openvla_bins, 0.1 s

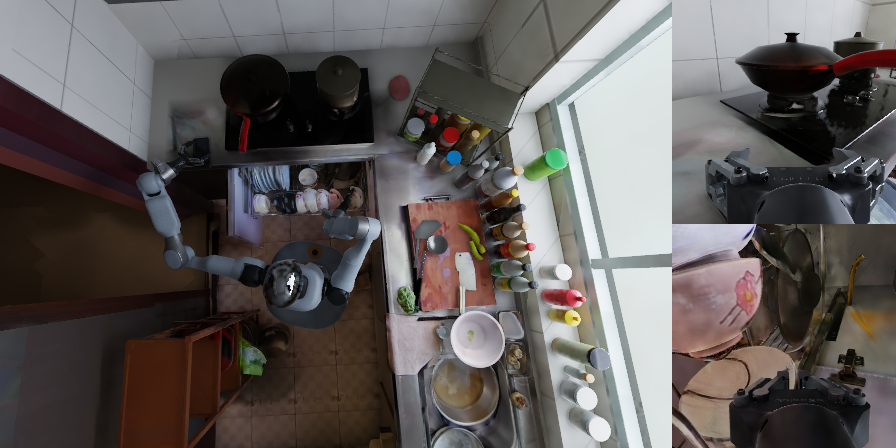R 98 -198 1667, 41 -74 54, 11 -55 -83, 11. L -640 -378 1395, 63 -66 41, 76 63 -14, 102. Camera 1366, -1 -18 -98

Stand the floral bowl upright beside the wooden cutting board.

127 126 111 127 128 128 0 128 128 128 128 128 128 255
